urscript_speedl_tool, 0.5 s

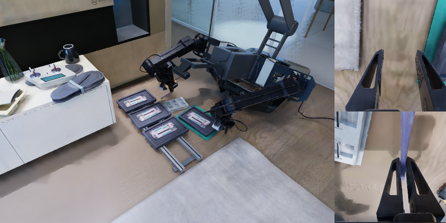R 31 970 1347, 10 99 7, -69 1 73, 7. L 337 939 901, 1 100 -1, -69 1 72, 33. Camera 1024, 0 66 75, 100 0 0

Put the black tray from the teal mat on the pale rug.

speedl(in_tool([0.005, 0.015, 0.073, -0.01, 0.00, 0.01]), a=5) # right
rq_move(255) # right
speedl(in_tool([-0.031, 0.114, 0.009, 0.00, 0.00, 0.00]), a=5) # left
rq_move(170) # left
